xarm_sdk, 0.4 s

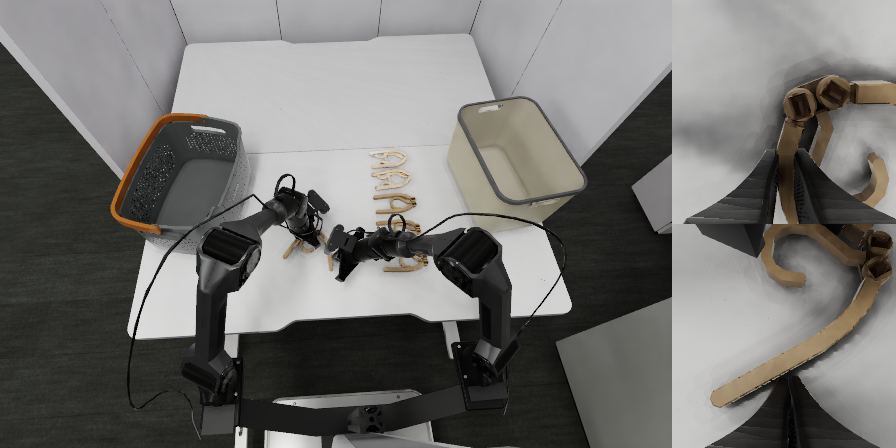R 307 16 16, 24 50 -83, 90 -44 0, 0. L 384 112 23, 11 -3 -99, -81 -59 -7, 10. Camera -117 46 993, 48 -3 -88, -6 -100 0
right.set_servo_cartesian([307.0, 15.8, 16.2, -179.9, -33.6, 64.0])
right.set_gripper_position(0)
left.set_servo_cartesian([383.9, 112.1, 22.6, -176.2, -5.2, -54.4])
left.set_gripper_position(83)

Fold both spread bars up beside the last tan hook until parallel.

right.set_servo_cartesian([325.9, 63.7, 13.7, -179.1, -35.6, 58.2])
left.set_servo_cartesian([408.1, 123.6, 26.3, -176.1, -5.4, -39.9])
left.set_gripper_position(0)
